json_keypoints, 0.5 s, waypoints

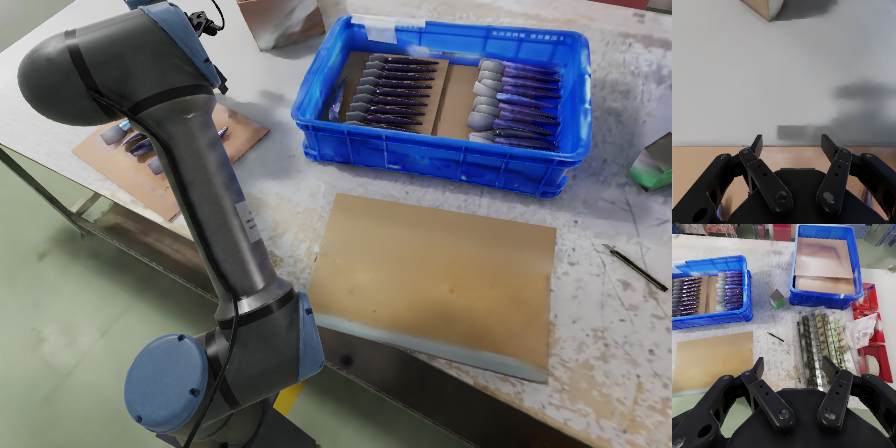R 370 -369 427, 48 -1 -88, -1 -100 1, 88. L 703 760 39, 25 -6 -97, -23 -97 0, 88. Camera -5 1 766, 47 30 -83, 40 -91 -10
{"right": {"points": [312.0, -367.5, 532.8, 370.0, -315.2, 426.9, 369.2, -422.8, 428.0]}, "left": {"points": [672.5, 767.6, 155.1, 690.2, 708.0, 39.2, 715.0, 812.7, 39.1]}}

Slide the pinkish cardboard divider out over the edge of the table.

{"left": {"points": [673.2, 767.3, 139.0, 690.9, 707.8, 23.1, 715.8, 812.4, 23.0]}}
